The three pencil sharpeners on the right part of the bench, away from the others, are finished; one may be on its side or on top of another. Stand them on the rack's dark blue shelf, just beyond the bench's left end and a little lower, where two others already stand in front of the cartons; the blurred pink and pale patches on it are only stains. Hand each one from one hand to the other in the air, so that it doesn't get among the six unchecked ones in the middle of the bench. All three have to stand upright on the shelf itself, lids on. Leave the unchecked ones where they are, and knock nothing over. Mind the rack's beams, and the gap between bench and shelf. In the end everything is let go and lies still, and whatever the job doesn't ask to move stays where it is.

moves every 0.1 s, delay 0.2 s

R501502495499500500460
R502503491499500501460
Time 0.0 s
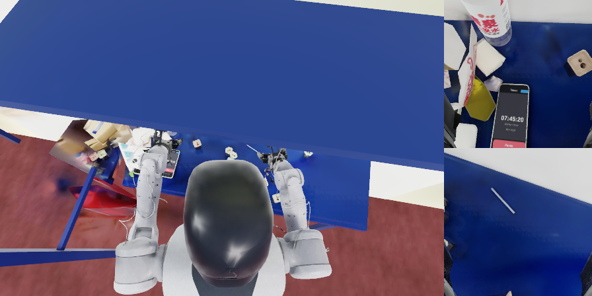C566 R561759367486558581598498518121e581752245 L436757385510561579599501487120e421745262

R505508481497499502460
R507510473496498502475
R509513468495499502487
R509513466495499502500
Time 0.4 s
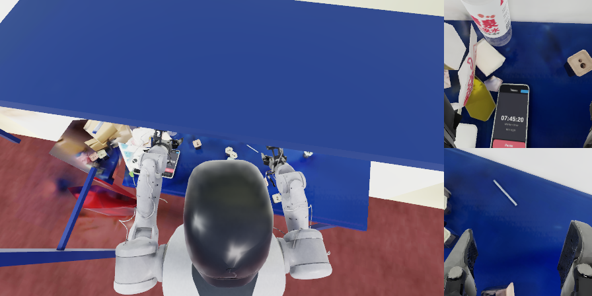C566 R562761361483560578598501520069e582751239 L436757385510561579599501487120e421745262

R509514465495499503500
R509513465495499503500
R509514465495499502500
R509513466496499502500
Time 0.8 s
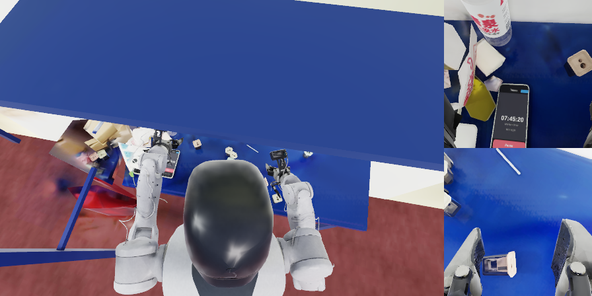C566 R566767346479565573597507522065e583747225 L436757385510561579599501487120e421745262

R509513466495499503500
R509514465495499503500
R509513466495499502500
R509514465495499502500
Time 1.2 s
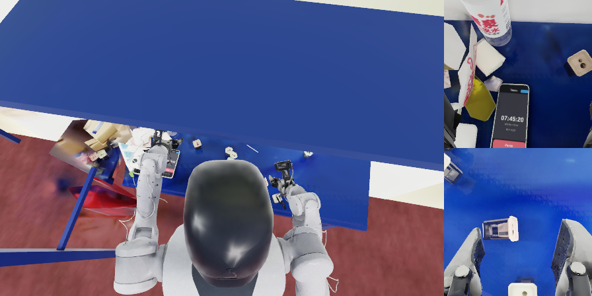C566 R569772332474568569596512524065e583741213 L436757385510561579599501487120e421745262

R509513466495499503500
R509514465494499503500
R509512467495499502500
R508511470496500502500
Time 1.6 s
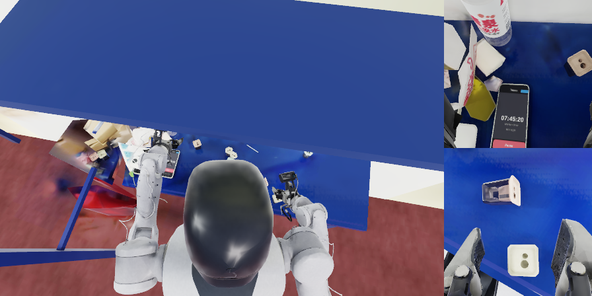C566 R572776321470571564595517525065e581734203 L436757385510561579599501487120e421745262

R506508478497500502500
R505507482497500501500
R505506484497500501500
R504506486
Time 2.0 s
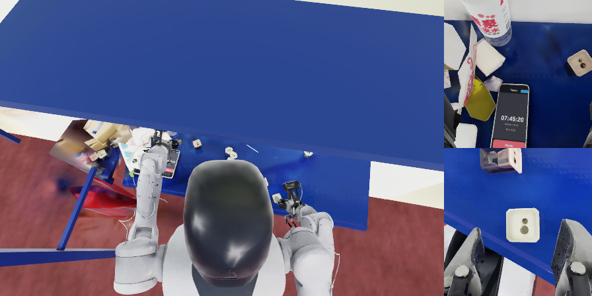C566 R574779311468573560595520525065e580728197 L436757385510561579599501487120e421745262

R503505489499499501500
R502504491
R503503493499500500500
R502503493
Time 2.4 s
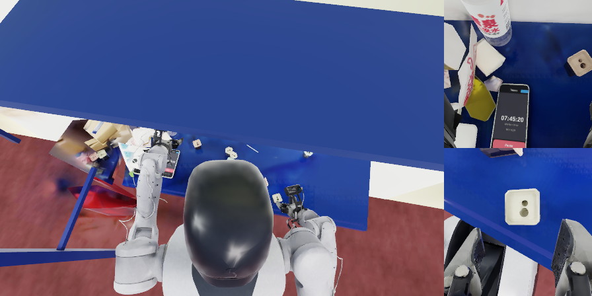C566 R575781306466574559594522526065e579725194 L436757385510561579599501487120e421745262

R502503493498500501500
R502503493
R502502494
R501502496
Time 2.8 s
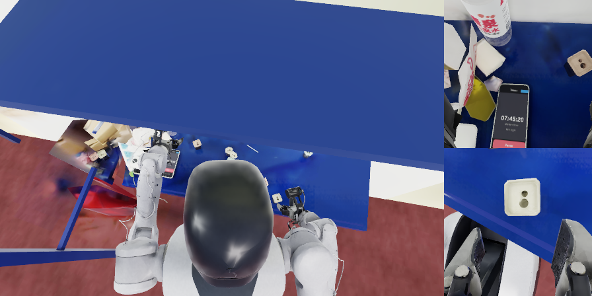C566 R576782304466574557594524525065e579724193 L436757385510561579599501487120e421745262

R501501498
hold
hold
R499503503
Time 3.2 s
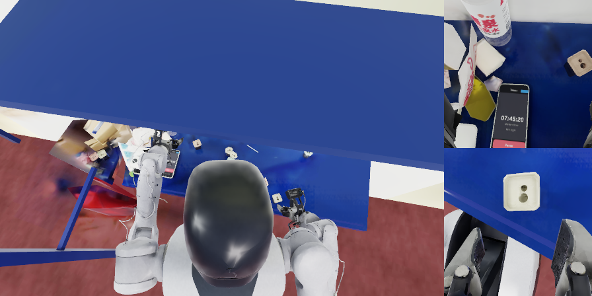C566 R576782304466575557594524525065e579724193 L436757385510561579599501487120e421745262

R498506507
R494513515
R492518520500499500500
R490519521
R490518519
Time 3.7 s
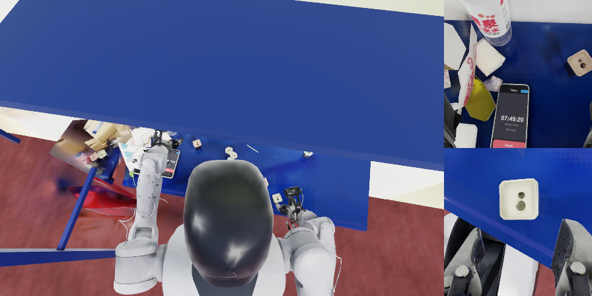C566 R574787308466575557594523525065e580728196 L436757385510561579599501487120e421745262

R492514514
R495509509
R498504505500500500494
R499501502500500500494
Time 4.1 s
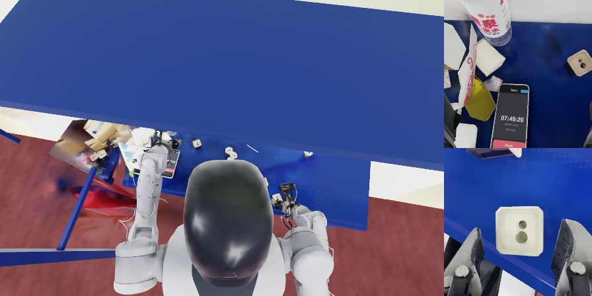C566 R571793313465575557594523526065e580733201 L436757385510561579599501487120e421745262

R500500501500500500488
R500500500500500500488
R500500500500500500488
R500500501500500500488
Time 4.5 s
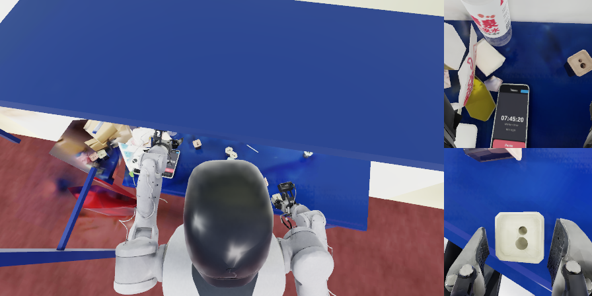C566 R571793314465575557594524526050e580734202 L436757385510561579599501487120e421745262

R500500501500500500488
R500500500500500500488
R500500500500500500494
R500500500500500500494
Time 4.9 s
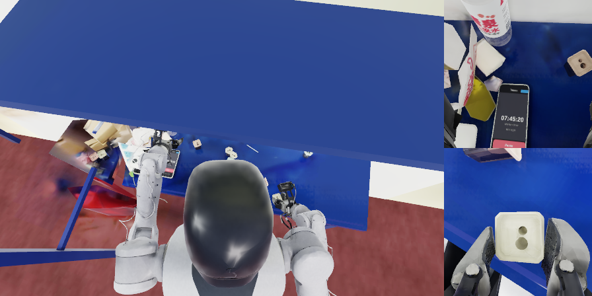C566 R571793314465575557594524526045e580734202 L436757385510561579599501487120e421745262

R500495500500499500494 L501500498500500500494
R499490500500499500504 L501501496501501500494
R497480502500498500500 L502503491501501500488
R495472502500497500500 L502504487501502500488
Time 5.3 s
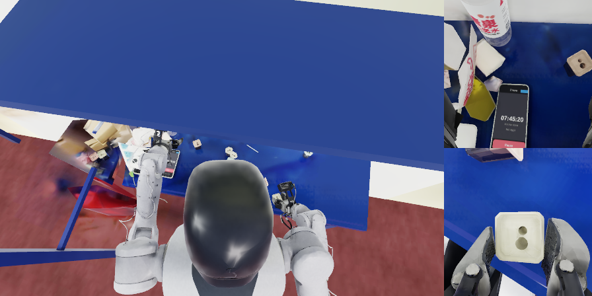C566 R570791314464575556593524527045e581734202 L437757384510560579599501486114e421745260

R492467505501496500500 L503503485502502499488
R488467507501494500500 L503504485502502499488
R483469509501493499500 L503505484502503500488
R481471511502492499500 L503504484502503500488
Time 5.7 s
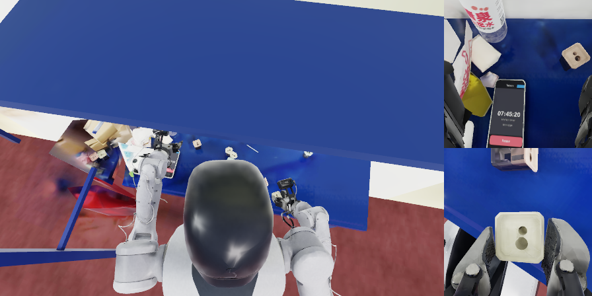C566 R567780315461575553591525532045e584734204 L438758380513558580599501484099e420746254

R475477513502492500500 L503504484502502500488
R473481514501492500500 L503504485502502500488
R469485514501492500500e527505528 L503504484502503500488
R467488516502492500500e530503530 L503504484502503499488
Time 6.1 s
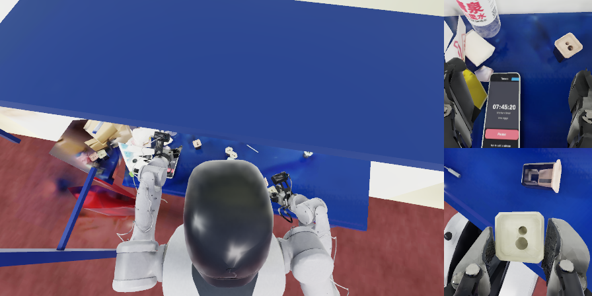C566 R558771319456575549588524542045e591737212 L440759374516555582598501480081e419747247

R466493514501491500500 L503504484502502499488
R467495515501492500500 L503504484502502500489
R467496515501492500500 L503504484502502500493
R466496515501492501500e516504540 L503505484502502500500
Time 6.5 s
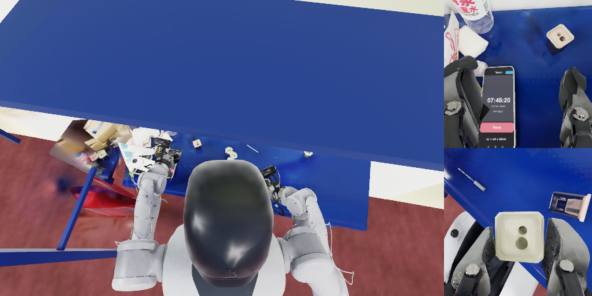C566 R544768324451575545583524551045e598740225 L441760368519552583597501477065e419746239

R467496516501493501500e517502542 L503505484501503500500
R468497515501492499500 L504505484501503500500
R467496515501492500500 L504503485502502500500
R466495516501493501500 L505504485502502500500
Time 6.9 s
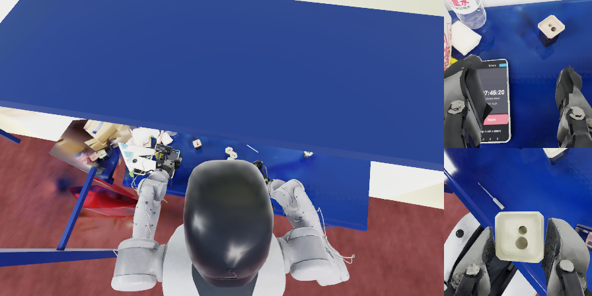C566 R531768329446574539577524559045e601742240 L443761362522550584596501473062e418745232

R466496516500493500500e499502542 L505504485502503500500
R466496516500493500500e500499544 L505505485502503500500
R469496516502493500500 L506505485502503499500
R467496515501493501500 L507505485502503499500
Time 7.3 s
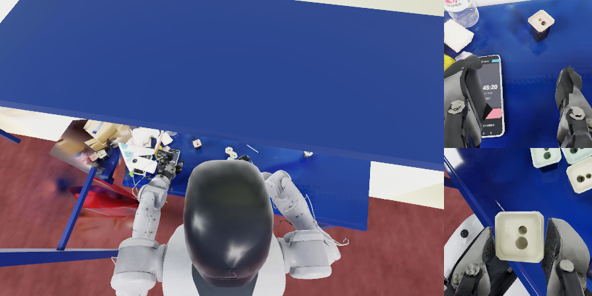C566 R516766335442574533570525567045e597745257 L446763355526546585595502469062e418743224

R466496515501493500500e487499538 L508505486502503500500
R466495516501493500500e489495539 L509505487503503500500
R467496516501492500500 L511505487503503499500
R466496516501492500500 L511505487502503499500
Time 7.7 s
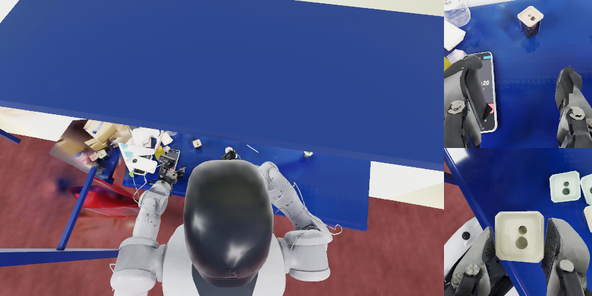C566 R504766340439574528564524573045e591745269 L449764351529542586594503466062e417741219

R466496515500493501500 L513505489502504500500
R466495515500493501500e484490533 L514504491502504500500
R466496514501493500500e486487534 L515505493502503499500
R468496516502493499500 L515505495502503499500
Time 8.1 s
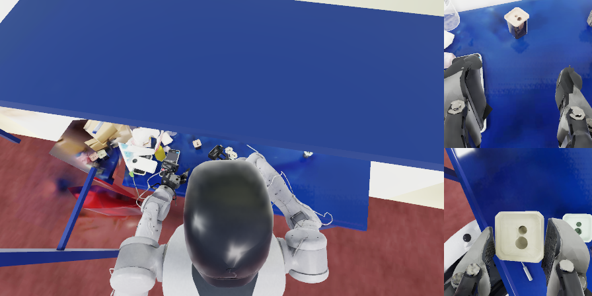C566 R490765345436574521555526579045e583744281 L454765347534539586593503462062e418740215

R468496514501493500500 L515505497502503500500
R471496513500494501500 L514504498502503500500
R478497509500496501500e489488519 L511502499
R483497508500497500500e494488517 L508501501
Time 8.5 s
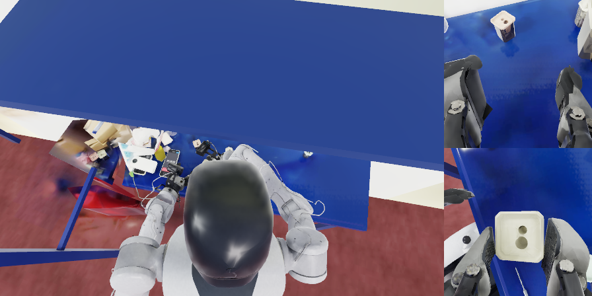C566 R477764351434573516547525585045e575739292 L460767346537536585591504459062e418740215

R487498508501497499500 L507500501501501499500
R486497506501497500500 L506501501
R488498504500497501500 L506501501
R490498504 L505500501501501500500
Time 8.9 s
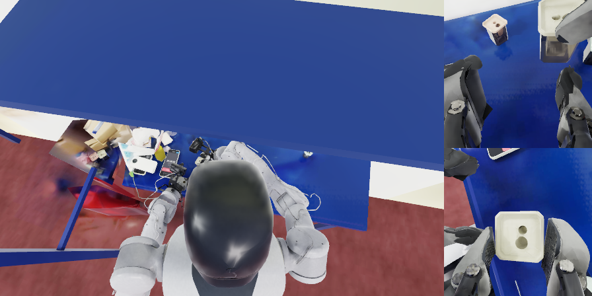C566 R472764353434574513544524586045e572736297 L462767346539535585590504457062e419740215

R493498503e500492509 L503500501
R493498502501498500500e502491509 L503501501
R495499504 L503500501
R494499504 L503500501
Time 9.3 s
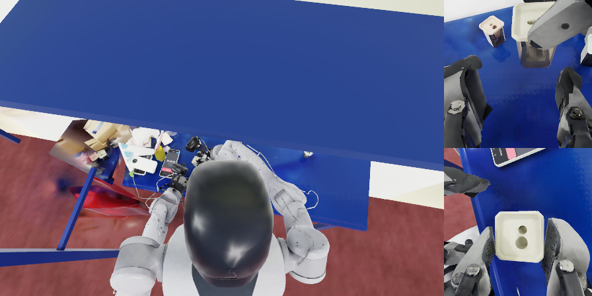C566 R469763354433574512543524587045e570734300 L464767346539535585590504457062e419740216

R493498502500498501500 L503500501501501500500
R496498501 L502500501
R498498501
R498498501
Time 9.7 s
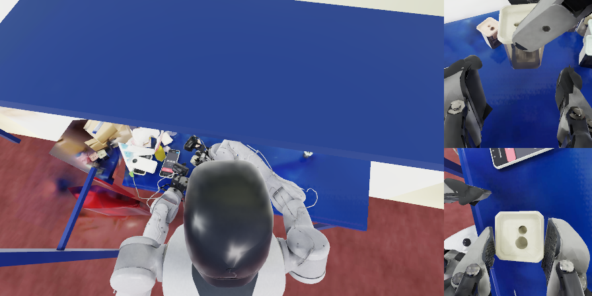C566 R467763355433574511541525588045e569733301 L464767347540534585590505456062e420741216

R498498500
R498498500
R499498500
hold
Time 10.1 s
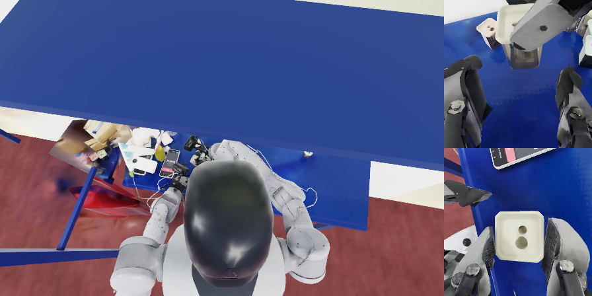C566 R467763355433573511541525588045e568733301 L465767347540534585590505456062e420741217

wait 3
L502501504
L504501509500499499500
L507501515
L508501518
L506500515
Re504495504 L505500511
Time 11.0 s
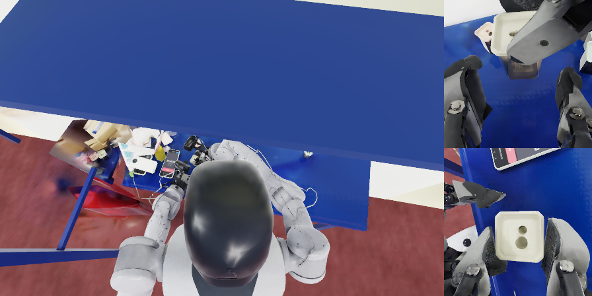C566 R467763355433573511541525588045e569732301 L467768352540534585590504456062e421743220

Re504495504 L502500506499499499494
R501502501 L500500502499499499494
L499500501500500500488
L499500501500500500488
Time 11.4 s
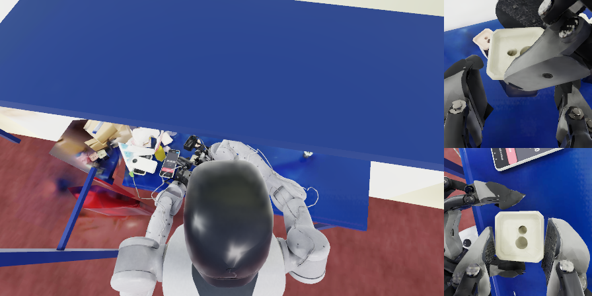C566 R467763355433573511541524588045e569732302 L468768354540534585590504456055e423745224

L499500501500499500488
L499499500500499500488
L501499500500500500488
L501500500500500500488
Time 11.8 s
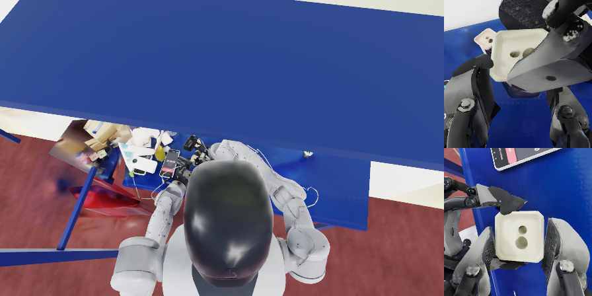C566 R467763355433573511541525588045e569732302 L468768355539534586590504457044e423745224

L501500500500500500494
L501500500500500500494
R500500500500500500514 L501499500500500500494
R500500500500500500513 L501499500500500500504
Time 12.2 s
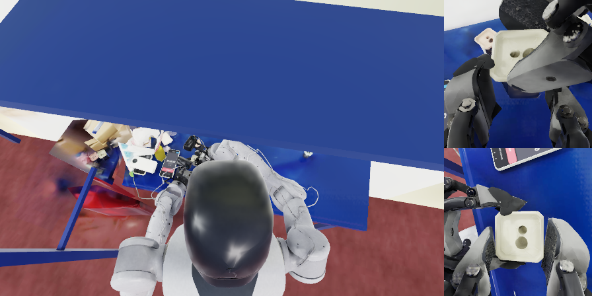C566 R467763355433573511541525588045e569731302 L468768355539534586590504457043e423745224

R500500500500500500509 L500500500
hold
hold
hold
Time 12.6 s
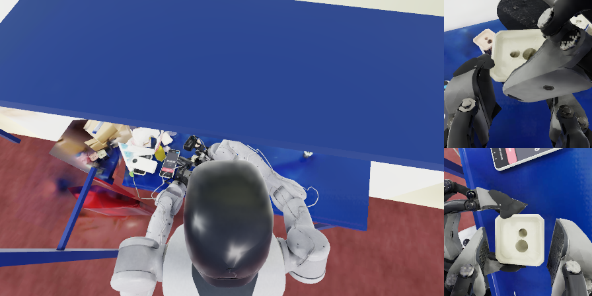C566 R467763355433573511541525588056e570731302 L468768355539534585590504457043e423745224

hold
R504496500
R507493499
R516488499 L495500499
R523485498501498500500 L491500498
R529491498502496500510 L482500496
R532498496502494500510e531493496 L475499494500499499500
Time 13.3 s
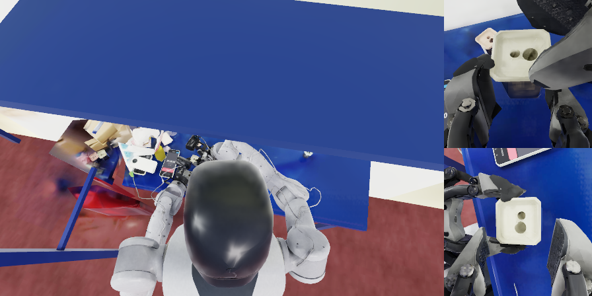C566 R474758354432573510539524589058e576730302 L465768354539534586590504457043e421744222

R534507495501493500506e533493494 L469499495500495500500
R535510496502492500500 L469499495500493500500
R534512495502491500500 L469497496501491500500
R533512494502491501500 L468497497501489500500
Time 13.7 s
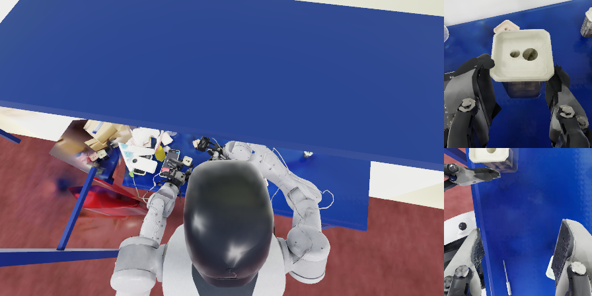C566 R485760353431572505530522593065e586729300 L455767353534533588593503463043e420742219

R533512495502492501500 L469496499501487499500
R534512495502492500500 L469496500501485499500
R534512494502492500500 L469495500501484499500
R534513495502492500500 L470495500501483499500
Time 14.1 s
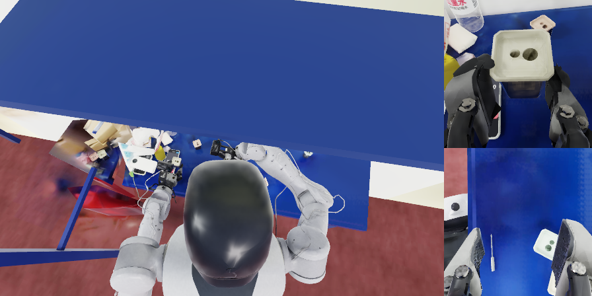C566 R499764351430572497516519597065e595727296 L442766352517532593598504481043e422741215

R534513495501492500500 L470495500501483500500
R534512495501492501500 L471495501501483499500
R534512495502492501500 L470495501501483499500
R534513494502493500500 L471494502501483499500
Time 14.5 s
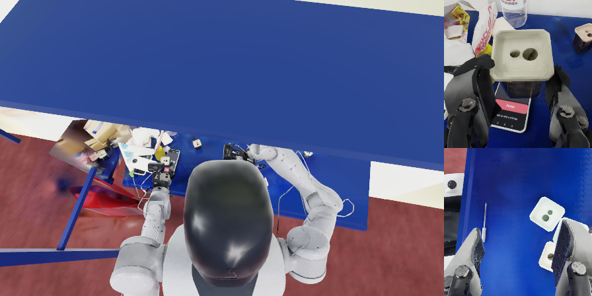C566 R514769349430571490502516599065e603725291 L427764352490530595600503509043e430742214

R534513494501493500500 L471493502501483499500
R534513495501492500500e531439514 L471493502502483499500
R535513496502491499500 L470494502502483499500
R546514495503490498500e519399532 L470495503501484499500
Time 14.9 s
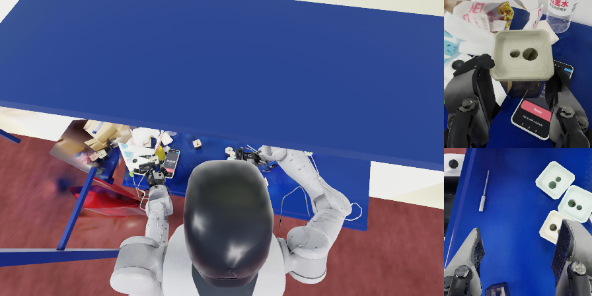C566 R523773347429569484491514599065e609715293 L414761353467529590594502534043e437744217

R560517494503490497500e509407527 L470495503501484499500
R569518494503489497500e502423521 L470494503501483500500
R573517494503489497500e499443514 L471494502501483499500
R570515493502489497500e498464508 L471494503502483499500
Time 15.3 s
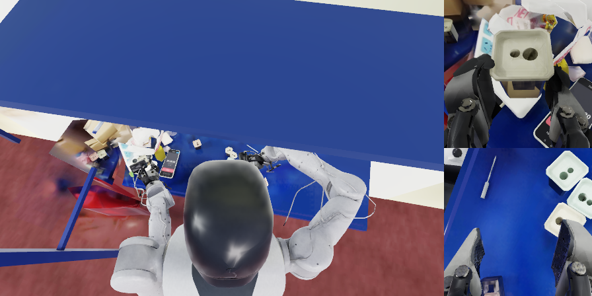C566 R530777345431569479481511598065e612697299 L402760353448528581584502554043e442747223

R561514493502489498500e498482504 L472494503502483499500
R548513494502490498500 L473495503501485499500
R535512495501492499500 L481496503501489500500
R527510496501493500500 L489497502501493500500
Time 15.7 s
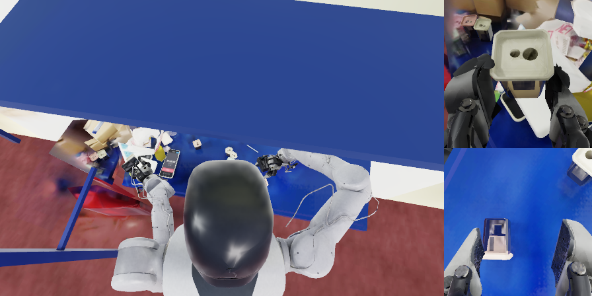C566 R553783343436571471466507594065e612687302 L390758353431528566569500572043e446749232

R521510495501495500500e492496508 L495499502501497499500
R516508496500496500500e491494509 L497499501
R517506497500496499500
R514505498501496499500
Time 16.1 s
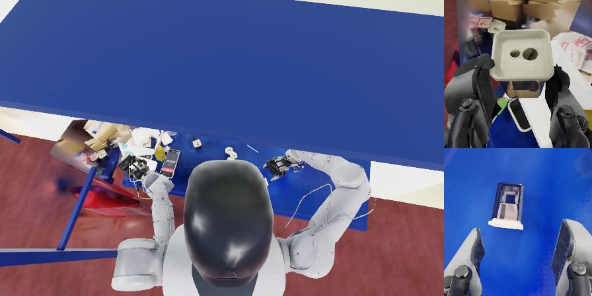C566 R562786341437570467459506591065e610687303 L387757353427527562564499576043e447749236

R511505497500497499500 Le506500501
R508504497500498500500 Le506500501
R506504498e493496506
R506504498500498500500e492495507
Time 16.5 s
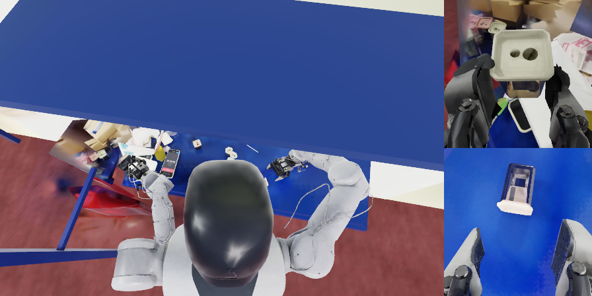C566 R566787341439571465455504589065e608686305 L387757353426527562564499577043e448749237

R508503498500497498500
R507503499
R505502499500498500500
R503501499
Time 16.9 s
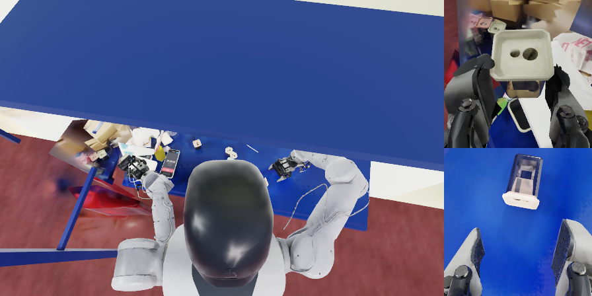C566 R569788341440571464453504588065e606686306 L387757353427527562564499576043e448749237

R501502498
R500502498
R500502498
R500501498
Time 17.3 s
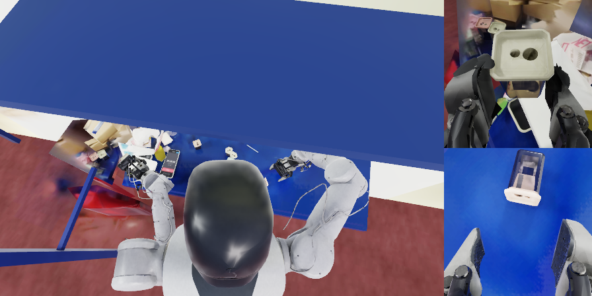C566 R570788341440571463452504587065e606686307 L387757353427527562564499576043e448749237

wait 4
R497505499 L497504499
R494510499 L493507499500501501500
R487517497500498500500 L485516497
R483522495 L479523495499502502500
R481522492 L476528494498502503500
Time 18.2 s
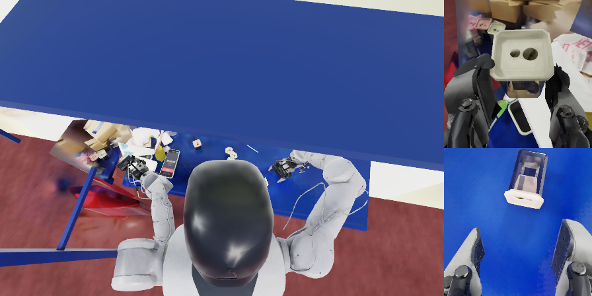C566 R566793340441572463450505587065e604689308 L383760353427525564566499575043e446749236

R482521490 L475529494498502503500
R485515492 L475529494
R489510494 L474528493499501502500
R494504498500500501494 L474528494499502502500
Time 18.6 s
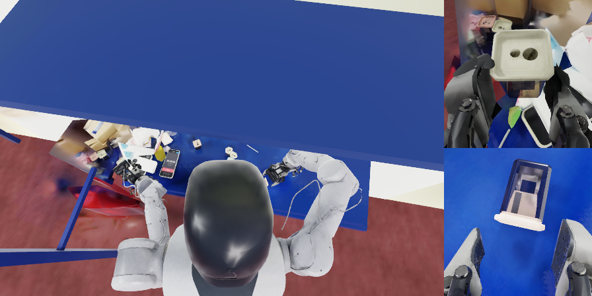C566 R561801336441572462450505587065e602693309 L374771352429524566568502573043e442749234

R497501499500500501494 L473528493
R498500501501500500488e496496504 L473528493
R499499501501500500488e495496504 L474527495500500501500
R500499501500499500488 L474527495
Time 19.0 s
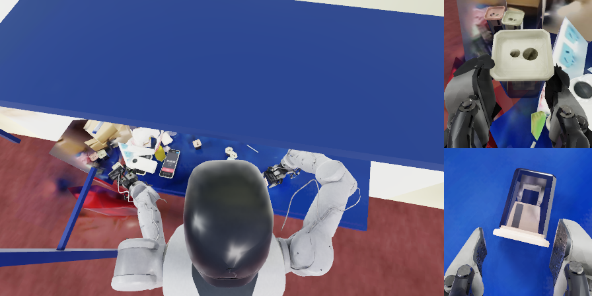C566 R560802336441572463450504587055e601694309 L364782349429523567569503572043e437749235

R500499501500500500488 L474527494
R499496500500500500488 L473525496
R500493500500500500488 L472524497499500499500
R500484501500501500494 L470520501498500498500
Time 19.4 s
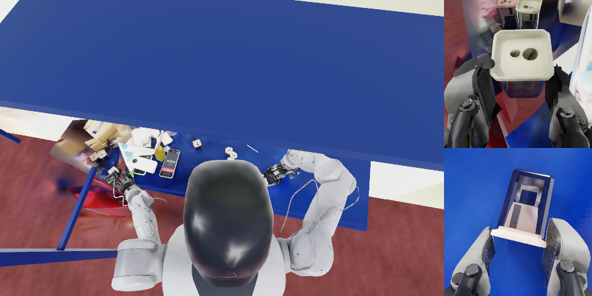C566 R559801336441572462450504586045e602691309 L354792348430522568570503572043e432749240

R499478501500502499494 L468517504497500498500
R496474503501504499494 L467511509497500498500
R495473503501505498504 L466509511497499498500
R494473503500506498500 L466506514497499497500
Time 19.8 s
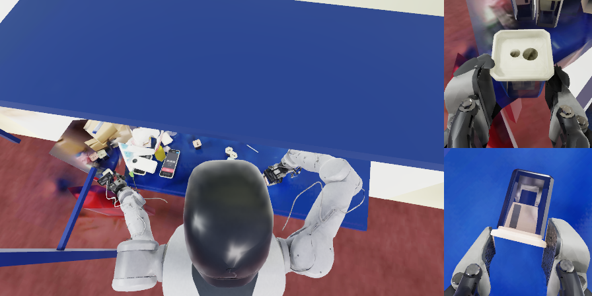C566 R559794336441573464452505588045e604686308 L343799349431527567570504571043e425748246

R493472503500506498500e505472495 L466505515497499496500
R492473503501506498500e503471495 L467504514497500497500
R493474503501506497500 L469505513497500497500
R490475503500507497500 L476506510498499498500
